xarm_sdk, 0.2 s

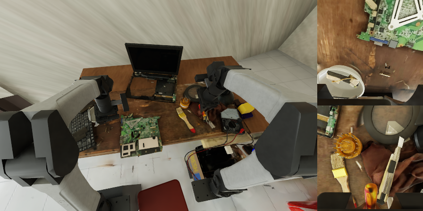R 317 -273 94, 24 1 -97, -1 -100 -2, 16. L 373 258 73, 4 19 -98, -98 -19 -7, 49. Camera 55 3 587, 56 -9 -82, -17 -99 -1
right.set_servo_cartesian([316.7, -272.5, 93.9, -179.1, -13.7, -0.8])
right.set_gripper_position(188)
left.set_servo_cartesian([373.0, 258.5, 72.6, -175.8, 10.3, -78.5])
left.set_gripper_position(559)

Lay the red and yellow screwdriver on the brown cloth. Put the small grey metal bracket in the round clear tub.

right.set_servo_cartesian([320.6, -308.2, 101.1, -179.4, -9.2, -9.3])
right.set_gripper_position(0)
left.set_servo_cartesian([396.8, 273.9, 79.4, -179.8, 11.7, -82.7])
left.set_gripper_position(57)
